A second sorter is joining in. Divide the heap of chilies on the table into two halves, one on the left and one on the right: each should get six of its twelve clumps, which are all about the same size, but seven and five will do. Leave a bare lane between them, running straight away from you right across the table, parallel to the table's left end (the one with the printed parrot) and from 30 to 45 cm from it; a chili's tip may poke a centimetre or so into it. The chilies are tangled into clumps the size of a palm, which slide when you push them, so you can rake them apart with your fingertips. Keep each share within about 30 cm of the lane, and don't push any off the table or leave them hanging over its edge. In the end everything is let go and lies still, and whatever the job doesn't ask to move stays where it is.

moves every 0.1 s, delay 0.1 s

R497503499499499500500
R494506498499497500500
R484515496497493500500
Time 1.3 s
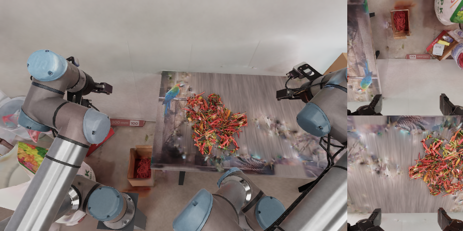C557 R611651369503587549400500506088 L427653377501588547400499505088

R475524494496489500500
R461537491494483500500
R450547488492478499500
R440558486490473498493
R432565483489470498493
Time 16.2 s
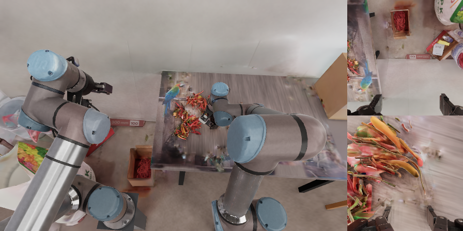C557 R558752400500600500525500403058 L427653377501588547400499505088

R548499524
R544499521
R541499519500501500500
R539499518
R539499518500504500500
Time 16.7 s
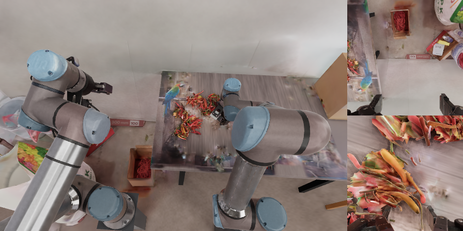C557 R572752406500600500526500403058 L427653377501588547400499505088

R539498517500506500500
R539498517500508500500
R539498517500510500500
R539499517500511500500
R539499517500513500500
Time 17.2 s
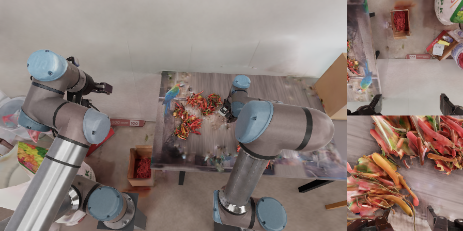C557 R582752410500600499520499402058 L427653377501588547400499505088

R539499517501514500500
R539499517501515500500
R539499518501515500500
R538499519500515500500
R533499522500515500500
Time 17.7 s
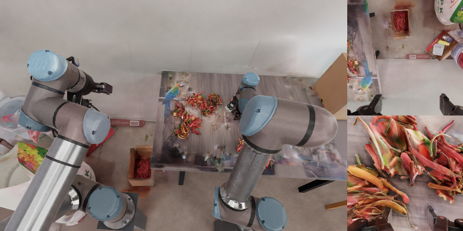C557 R594752414500600500506500400058 L427653377501588547400499505088

R527499524500516500500
R510499527500514500500
R495499529500511500500
R474499529500507500500
R457499529500503500500
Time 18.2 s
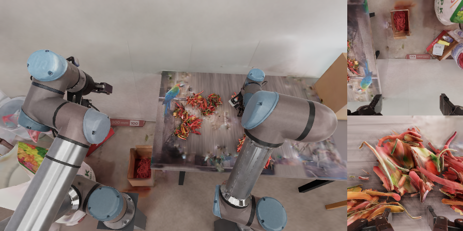C557 R599752422500600499490499400058 L427653377501588547400499505088

R447499528
R442499527
R442499524
R444499520
R449499515
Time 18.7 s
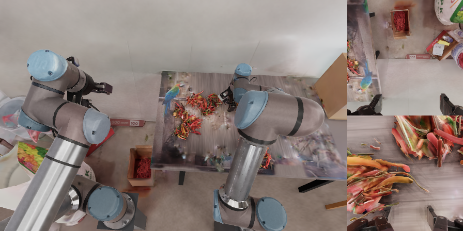C557 R583752430500600499489499401058 L427653377501588547400499505088

R454499511
R457499506
R458499503
R459499500
R458499498
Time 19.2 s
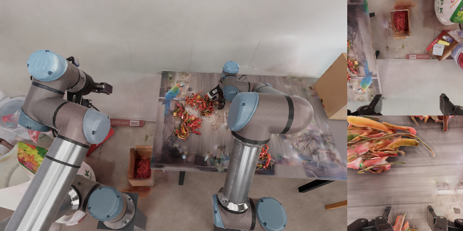C557 R570752433500600499489499401058 L427653377501588547400499505088

R459499496
R459499495
R459499494
R459499494500499500500
R459499494
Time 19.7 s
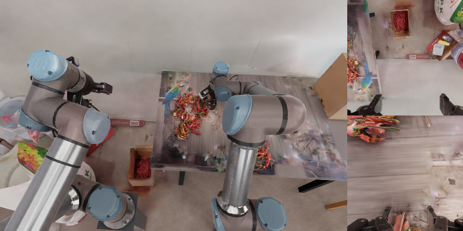C557 R557752432500600499489499401058 L427653377501588547400499505088

R459499493
R462499494
R465499494
R472499496
R477499497
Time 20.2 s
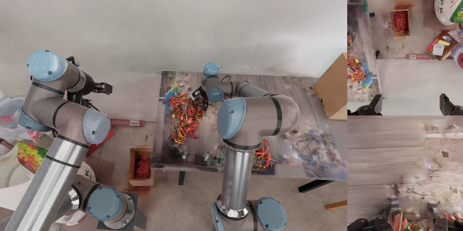C557 R547752430500600499490499400058 L427653377501588547400499505088

R484499498
R490499499
R494499500
R497499500
hold
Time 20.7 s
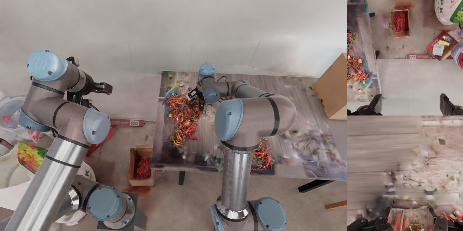C557 R542752429500600499490499400058 L427653377501588547400499505088

hold
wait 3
R501495501
R501490501
R501474501
R501459501
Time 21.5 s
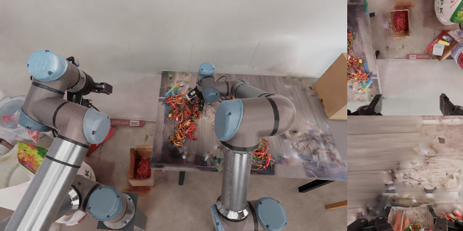C557 R542751429500600499490499400058 L427653377501588547400499505088

R506444498
R511434496
R524432489
R536434484
R553436476501500500509
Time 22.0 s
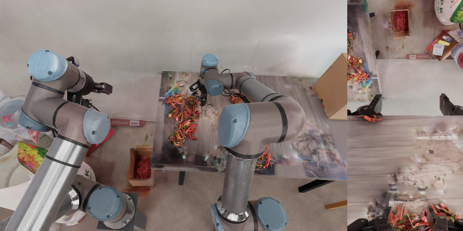C557 R544736428500600499490499400058 L427653377501588547400499505088

R566439469501500500509
R576440464500500500513
R582440461500500500513
R585440459500500500514
R586441458500500500509
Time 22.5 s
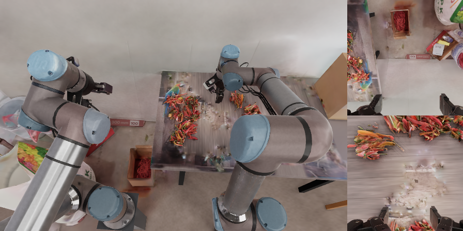C557 R564717420500600500490500400068 L427653377501588547400499505088

R586441457500500500511
R587441457500500500509
R585442458500500500511
R583443459500500500509
R574449463500500500510
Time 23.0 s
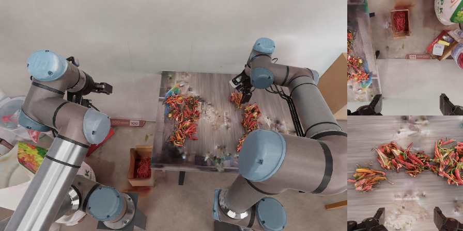C557 R592697405500600500490500400080 L427653377501588547400499505088

R566454467500500500507
R551463475500500500506
R539472481
R525482488
R515489493
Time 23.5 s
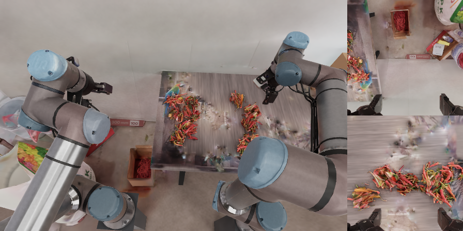C557 R608686397500600499490499400088 L427653377501588547400499505088

R508494496
R504496498
R501498499
hold
hold
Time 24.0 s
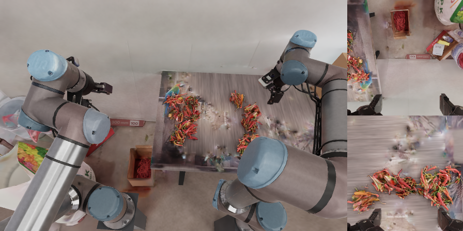C557 R610684396500600500490499400088 L427653377501588547400499505088

hold
hold
hold
hold
hold
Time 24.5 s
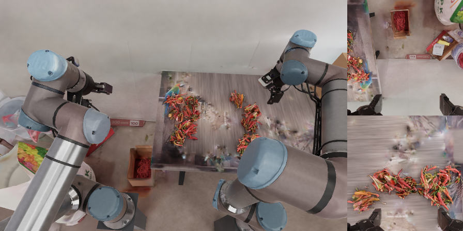C557 R610684396500600500490500400088 L427653377501588547400499505088

hold
hold
hold
hold
hold
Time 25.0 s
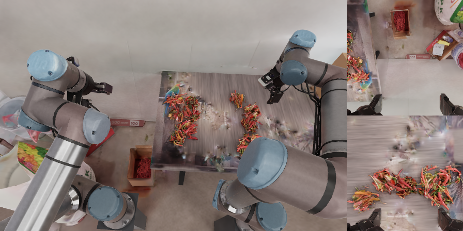C557 R610684396500600500490500400088 L427653377501588547400499505088

hold
hold
hold
hold
hold
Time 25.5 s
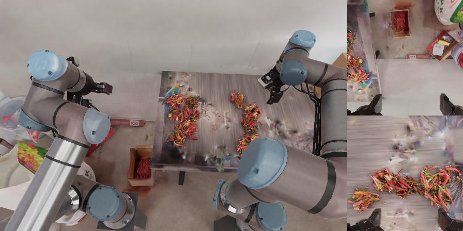C557 R610684396500600500490500400088 L427653377501588547400499505088

done
